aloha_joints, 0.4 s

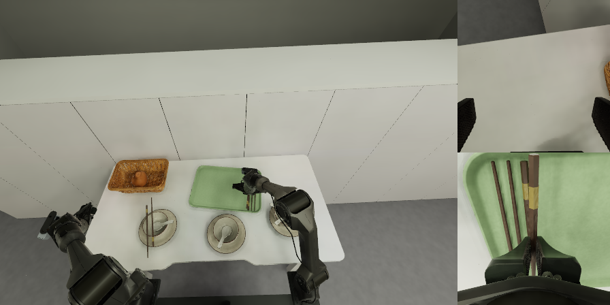R joints 27 119 -77 -13 40 46, 405 -137 54, 24 -1 -97, 19 98 4, 5. L joints 51 70 -47 -3 41 -28, 201 535 210, 33 37 -87, 93 -25 25, 99. Camera -115 -40 987, 65 0 -76, -4 -100 -3
[0.894, 1.227, -0.825, -0.049, 0.711, -0.490, 1.00, 0.474, 2.075, -1.344, -0.228, 0.692, 0.808, 0.05]

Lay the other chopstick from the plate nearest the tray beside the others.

[0.894, 1.227, -0.825, -0.049, 0.711, -0.490, 1.00, 0.489, 2.130, -1.382, -0.273, 0.675, 0.836, 0.00]
